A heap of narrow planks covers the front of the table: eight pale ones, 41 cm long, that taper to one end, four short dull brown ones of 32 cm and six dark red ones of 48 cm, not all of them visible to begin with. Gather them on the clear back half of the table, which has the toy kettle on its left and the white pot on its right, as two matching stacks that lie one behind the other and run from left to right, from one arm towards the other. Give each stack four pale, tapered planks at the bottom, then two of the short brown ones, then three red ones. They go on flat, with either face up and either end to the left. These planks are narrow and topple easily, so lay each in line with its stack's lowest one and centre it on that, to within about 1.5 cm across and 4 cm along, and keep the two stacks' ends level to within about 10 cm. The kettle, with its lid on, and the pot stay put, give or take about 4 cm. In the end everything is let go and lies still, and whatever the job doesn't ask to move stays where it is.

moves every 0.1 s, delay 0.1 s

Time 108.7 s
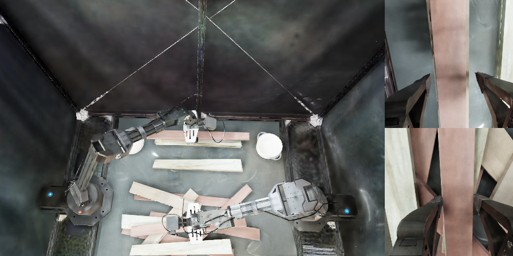C565 R495803276477597497495502600042 L501798373521598498496499400062

R503449512499501503490 L473454471501500497500
R507458517499502504490 L471468471
R510466521499502503490 L471477472
R508476515 L481484482
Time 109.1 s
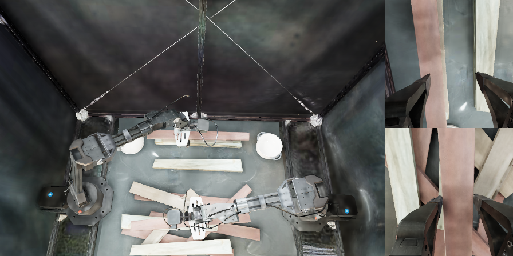C565 R497790280476597497496502600042 L492786364523597499496500400062

R511483516 L482485481
R515486519 L477486479501499499500
R518486524500501502490 L473484473
R512488519 L481487481
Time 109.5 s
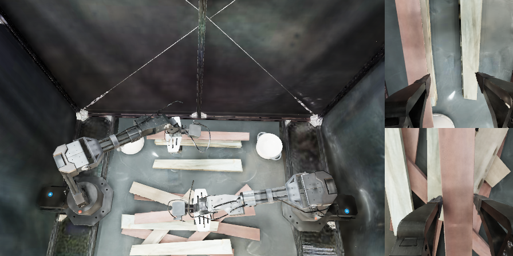C565 R502785287477597497496502600042 L484781356523597499497500400062

R512491519 L481489481
R515493520 L477490477500499499500
R518493524 L474488472
R512493520 L482491480
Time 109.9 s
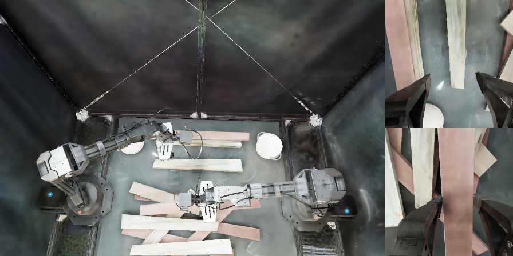C565 R507784294476597497497502600042 L476778348524597499497500400062

R511494520500502502490 L483493479
R512495522 L480493474
R514495526 L477491468501499500500
R510495520 L484494478
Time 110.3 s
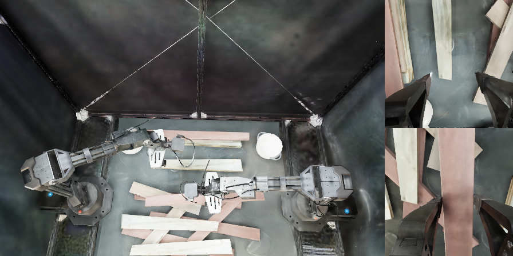C565 R513784304476597498498502600042 L469774338525597500498501400062

R508496521499502502490 L487496476
R508496523 L485497471
R509496529 L483496464
R507496522 L488497475
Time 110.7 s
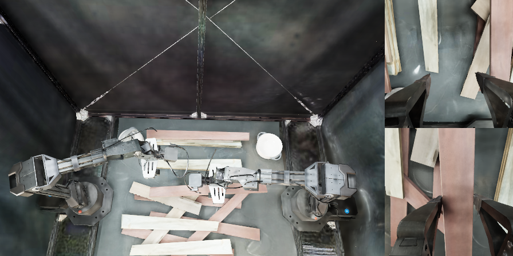C565 R516783312475597498499502600042 L463772328525597501499501400062

R505496522500502501490 L492500474500500500500
R503497525 L494501469
R503497530 L495500461
R501497523 L497501473
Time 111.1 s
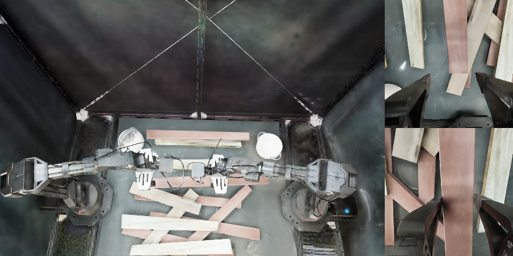C565 R518783319475597498500502600042 L461771319526597501500501400062

R498497523 L501504474
R495498525500501501490 L504508471
R494499531 L507509462500500501500
R495498525 L506508473
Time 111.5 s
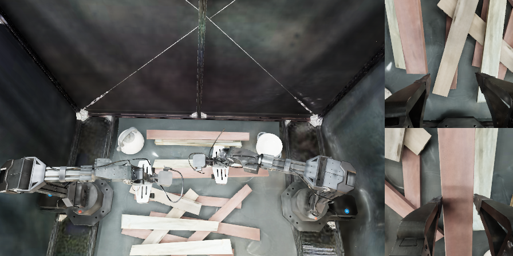C565 R519783328475597498501502600042 L461771307527596501500501400062

R493498523 L508511476
R490498525499501501490 L512514474
R489498530 L515516465501500501500
R492498524 L513511475
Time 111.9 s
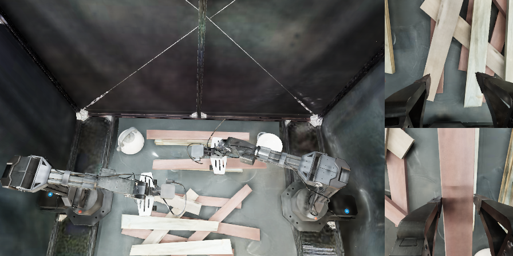C565 R517783337474597498502502600042 L464775297526597500501500400062

R491498524 L516510476
R488497526500501501490 L520512475
R487498530 L523514468501500500500
R491497523 L518510476
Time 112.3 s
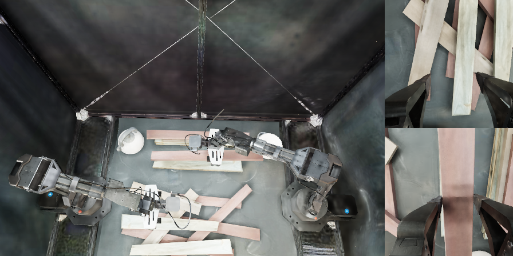C565 R515783347474597498503503600042 L468779287526597501501501400062

R491497523 L519511478
R489497525 L522513475
R487497531500501501490 L525516469501499499500
R491497524 L519511477
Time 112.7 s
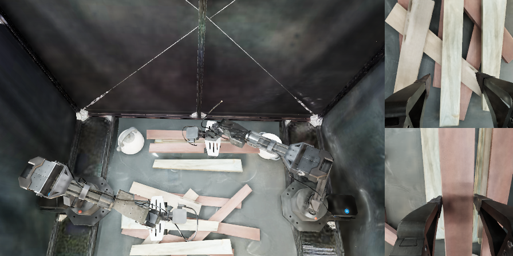C565 R512783355475597498504503600042 L473783278525597501502501400062

R491497522 L519511478
R489496524 L523513476
R488497527 L524515472
R492496523 L519512479
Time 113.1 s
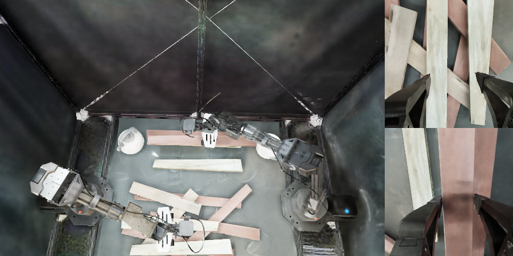C565 R510784364475597498505503600042 L479788269526597502502501400062

R493497516 L518509482
R493497511 L517508484
R493497508 L516508485
R494497507 L514507487
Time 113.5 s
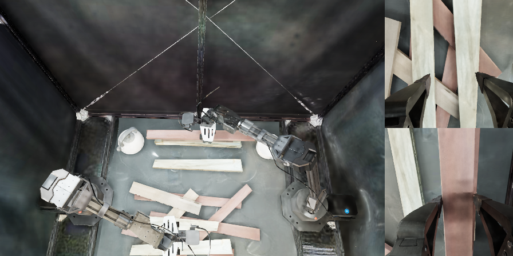C565 R509785370475597498505503600042 L484792262525597502502502400062

R495496506 L512505489
R495496505 L511504492
R496496505 L510503493
R496495505 L509503493
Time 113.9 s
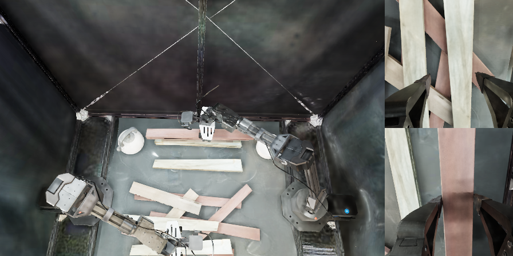C565 R508785372475597498506503600042 L486794259525597502502502400062

R496496505 L510502493
R496495505 L510503493
R496495503 L508502495
R496495502 L506500497
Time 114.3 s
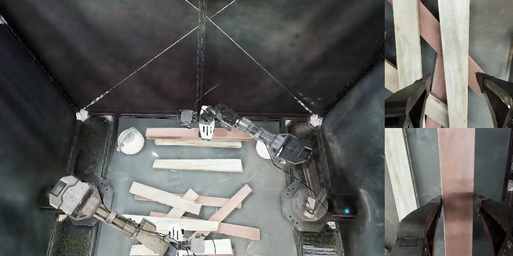C565 R508785373475597498506503600042 L487795257525597502502502400062

R496495501 L505499499
R496494501 L505499500
R496494501 L505499500
R497495501 L505499500
R498496500 L503500500
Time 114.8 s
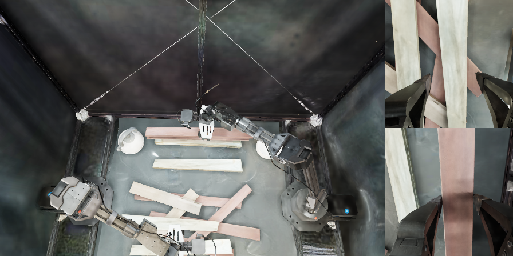C565 R507785373475597498505503600042 L488795256526597502502502400062

R498496500 L502500500
R499497500
R499497500
R499498500
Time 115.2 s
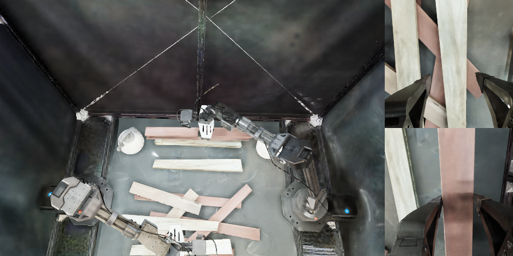C565 R507785373474597499505503600042 L489795256526596502502502400062

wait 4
R500504500 L501508499
R501509500 L501515497500499500500
R501514500 L500523497
R502518499 L498524498
R502517499 L496524499
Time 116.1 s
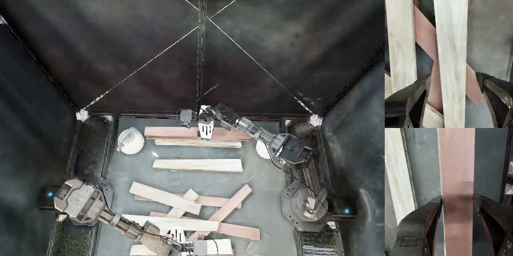C565 R506786374473596500505502600042 L490799255527596502503501400062

R503517499 L495521500
R503516498 L495514500
R503515498 L495513500
R503516498 L495512501
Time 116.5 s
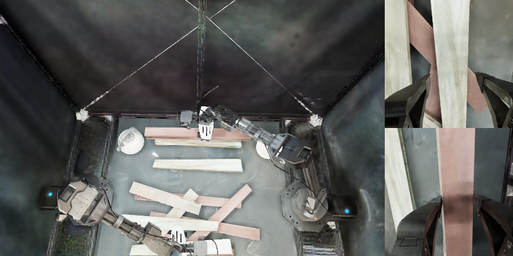C565 R506788374472596500505502600042 L490805255527596502503501400062

R503515498 L494513501
R503516498 L494513501
R503515498 L494514501
R503515498 L495512501
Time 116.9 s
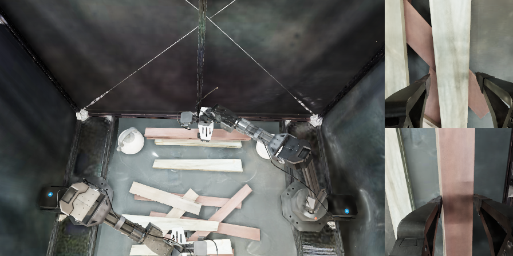C565 R506790374472596500505502600042 L490807255527596502503501400062

R503513498 L495509501
R503512498 L494507502
R503510498 L494505501
R503510498 L494505501
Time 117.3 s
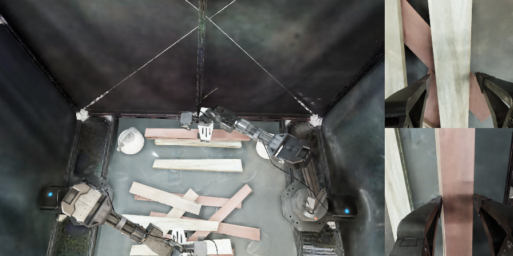C565 R506791374472596500505502600042 L490809255527596502503501400062

R504510498 L493505501
R503507498 L494504501
R502505499 L496503501
R501502500 L497502501
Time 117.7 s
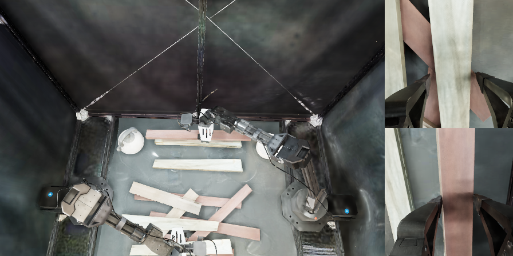C565 R507793373473596499505503600042 L489810255526596502503502400062

hold
hold
hold
hold
R500500500500500500522 L500499500499500500473
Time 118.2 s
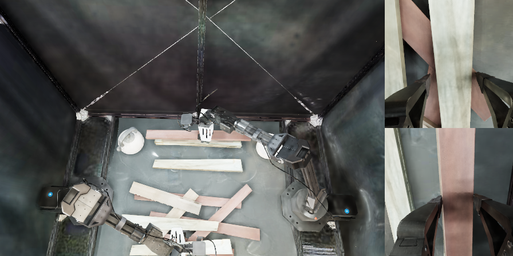C565 R507793373473596499505503600042 L489810255526597503503502400062

R500500500500500500522 L500499500499500500473
R500500500500500500515 L501499500499500500484
L501498501500500500489
L501498501500500500489
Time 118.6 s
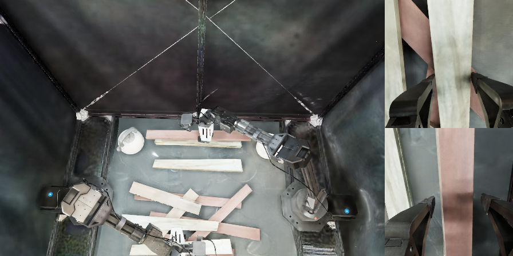C565 R507793373473596499505503600062 L489811255526597502503501400047

L501498500500500500489
hold
R501488498 L501486500
R502476498 L501473500
R510471489 L502466511
R517466481 L504462519498500497490
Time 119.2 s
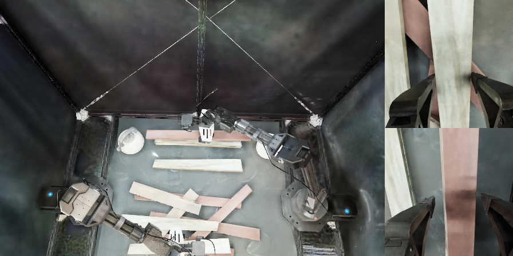C565 R508792372475597497505504600062 L487808256523597503502503400047

R522468473502501502500 L503464529499500497490
R515478480 L502477523
R514485478 L500487528
R519489473 L497493534
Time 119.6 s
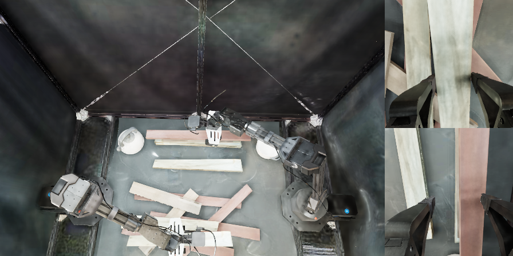C565 R515784366475597498506503600062 L488798263525597502501502400047

R523487468 L498491542
R516489476 L500493532
R516491476 L499496532499499499490
R521495473 L499497534
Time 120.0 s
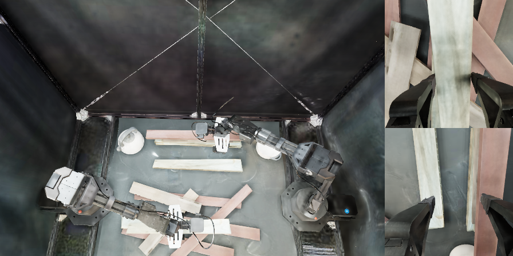C565 R522782357474597498506503600062 L487796275525597502501502400047

R524493468 L499498541499500499490
R516494476 L500498532
R517496476 L502498532
R521497473 L503498534500500499490
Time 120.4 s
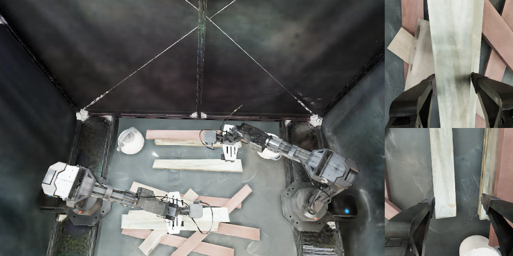C565 R531781347474597499506503600062 L486796287525597501499501400047

R525497468 L505498542
R517498476 L504499532
R518499477 L505499532500499499490
R521499473 L507499533
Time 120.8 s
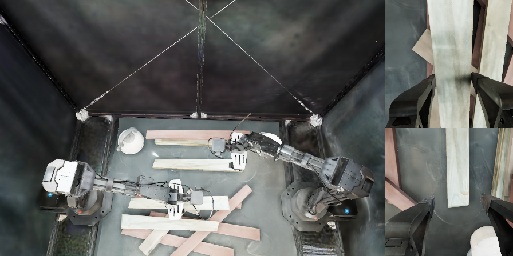C565 R537780339473596499506503600062 L487796298525597501499501400047

R525498468 L510498541499500499490
R518500476 L510499532
R517501476 L514500530
R519501473 L517501532500500499490
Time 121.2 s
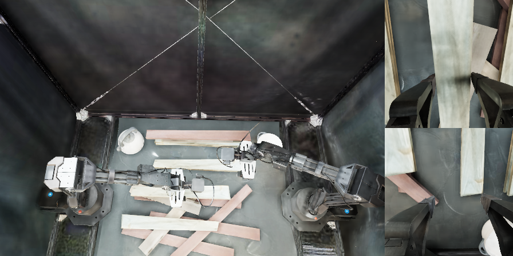C565 R546779329473596499506502600062 L489795310526597500498500400047

R522501466 L519501538
R516502475 L515500531
R512504473500500499500 L515501530
R510504468 L519501532500500499490
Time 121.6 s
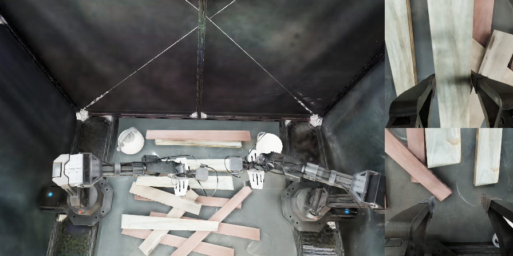C565 R551779320472596500506502600062 L493795320526597500497501400047

R509504460 L522502537
R506504471 L516501531
R495506474 L516503530
R485507473 L519505532
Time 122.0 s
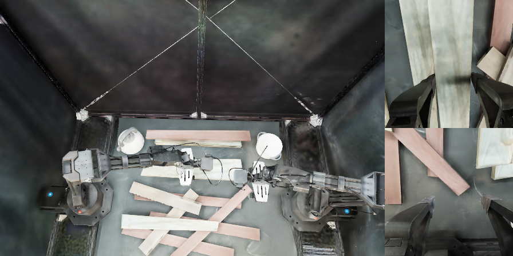C565 R553779309472596500507503600062 L499796331526597500496501400047

R478508467 L521506537
R482505477 L515504530
R475504483 L511510521
R467505486 L510516514
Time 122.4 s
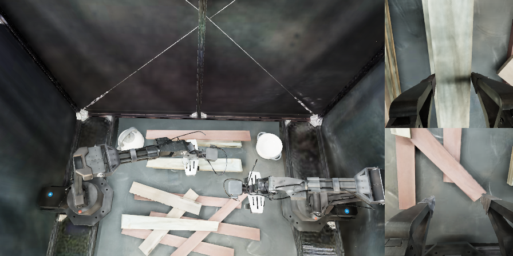C565 R548781300473596499506503600062 L503798340526597500497501400047

R460506482 L511520513
R471505486 L508513511
R469504489501500500500 L506506508
R463505490 L506500505
